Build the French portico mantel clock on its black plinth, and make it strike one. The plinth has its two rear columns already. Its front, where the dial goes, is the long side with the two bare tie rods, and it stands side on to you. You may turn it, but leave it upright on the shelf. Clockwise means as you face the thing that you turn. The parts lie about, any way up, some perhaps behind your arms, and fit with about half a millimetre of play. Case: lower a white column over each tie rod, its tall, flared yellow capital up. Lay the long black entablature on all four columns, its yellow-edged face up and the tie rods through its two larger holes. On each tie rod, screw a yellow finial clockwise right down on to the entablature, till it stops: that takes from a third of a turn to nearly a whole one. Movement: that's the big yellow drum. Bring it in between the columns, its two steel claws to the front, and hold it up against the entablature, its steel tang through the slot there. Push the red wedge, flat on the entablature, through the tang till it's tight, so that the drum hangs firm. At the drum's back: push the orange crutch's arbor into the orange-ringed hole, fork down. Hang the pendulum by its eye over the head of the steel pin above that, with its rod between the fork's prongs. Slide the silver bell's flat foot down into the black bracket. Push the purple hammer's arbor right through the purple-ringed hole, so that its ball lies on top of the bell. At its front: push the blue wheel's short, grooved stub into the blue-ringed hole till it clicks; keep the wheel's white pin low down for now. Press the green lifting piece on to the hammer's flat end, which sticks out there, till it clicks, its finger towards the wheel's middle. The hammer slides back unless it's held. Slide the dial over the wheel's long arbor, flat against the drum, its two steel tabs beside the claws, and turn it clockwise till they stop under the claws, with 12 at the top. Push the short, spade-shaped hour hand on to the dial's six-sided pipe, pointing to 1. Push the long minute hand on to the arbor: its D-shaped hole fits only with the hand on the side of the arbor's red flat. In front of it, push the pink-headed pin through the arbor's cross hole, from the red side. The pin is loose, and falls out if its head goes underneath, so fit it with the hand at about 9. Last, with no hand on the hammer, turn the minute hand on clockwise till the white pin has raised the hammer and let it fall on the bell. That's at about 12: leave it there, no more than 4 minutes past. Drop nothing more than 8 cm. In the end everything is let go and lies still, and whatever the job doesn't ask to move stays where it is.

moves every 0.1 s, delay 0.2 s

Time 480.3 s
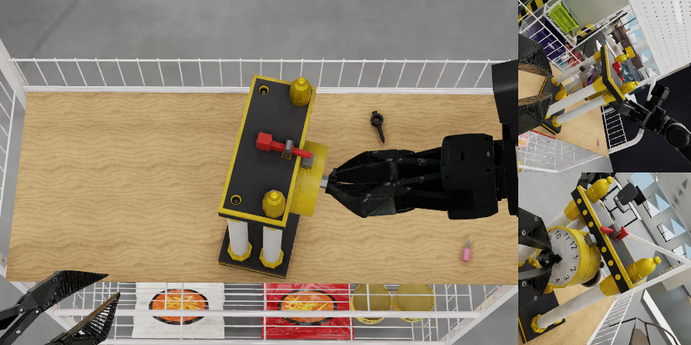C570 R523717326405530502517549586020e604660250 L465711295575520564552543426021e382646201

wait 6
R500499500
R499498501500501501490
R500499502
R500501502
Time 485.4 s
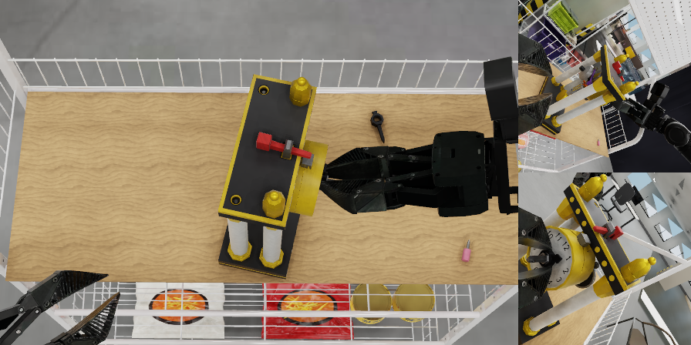C570 R520716327404529503517549585020e603661251 L465711295575520564552543426021e382646201

hold
hold
hold
hold
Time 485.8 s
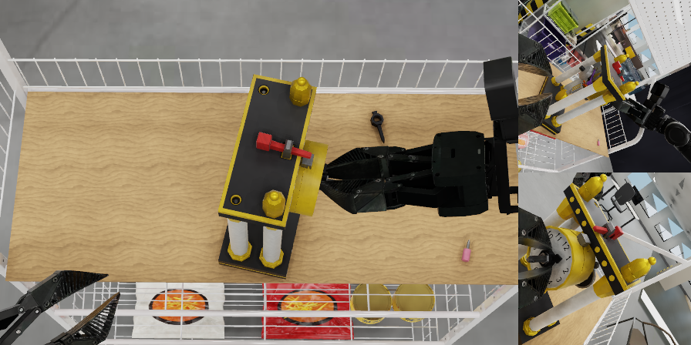C570 R520716327404529503517549585020e603661251 L465711295575520564552543426021e382646201

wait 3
R500500500500500500514
R500500500500500500509
R503498501500500500507
R506497501
R515491503
R522486504
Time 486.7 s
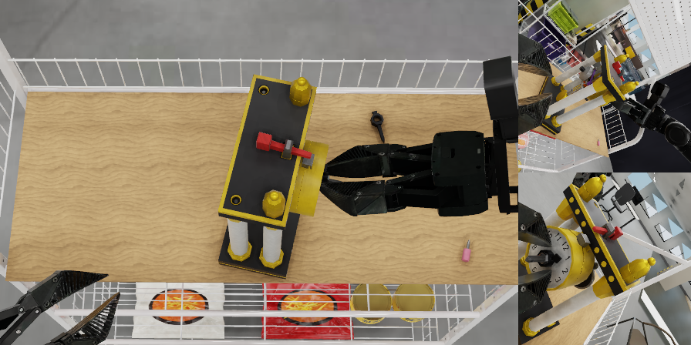C570 R520715327404529502517549585028e604660251 L465711295575520564552543426021e382646201

R521486505
R516489504
R508494503
R504498502
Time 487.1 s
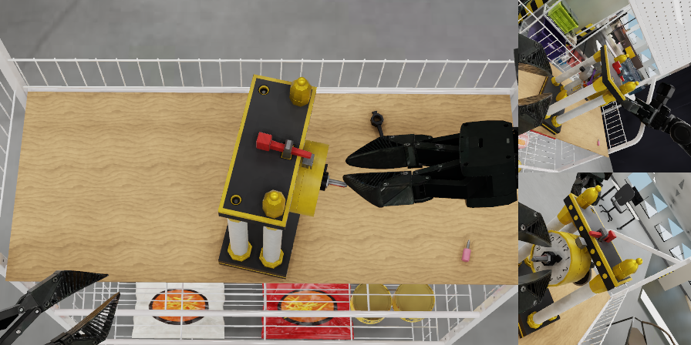C570 R527711328404529502517549585028e606658250 L465711295575520564552543426021e382646201

R502500501
hold
hold
hold
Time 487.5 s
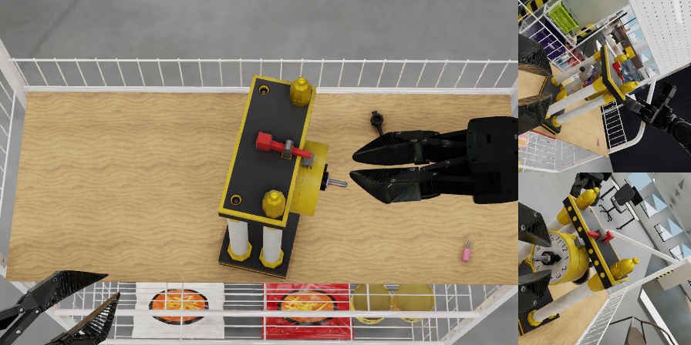C570 R528710329404529503517549585028e607657250 L465711295575520564552543426021e382646201

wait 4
R507493501500501499500
R514487502500502499500
R515496507502509495500
R509510510503514492500
R504516506502514492500
